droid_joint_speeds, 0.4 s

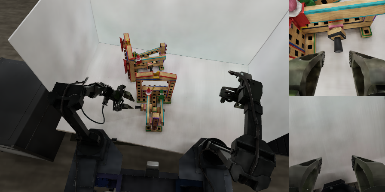R joints -21 -32 42 2 68 -2, 220 -359 253, 18 -6 -98, -33 -94 -1, 55. L joints -3 3 53 -63 51 -40, 245 126 127, 2 -69 -72, -100 5 -7, 41. Camera -197 31 996, 50 3 -87, 7 -100 1

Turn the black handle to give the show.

[0.00, 0.00, 0.00, 0.00, 0.00, 0.00, 0.18, 0.14, -0.24, -0.09, 0.46, 0.12, 0.27, 0.39]
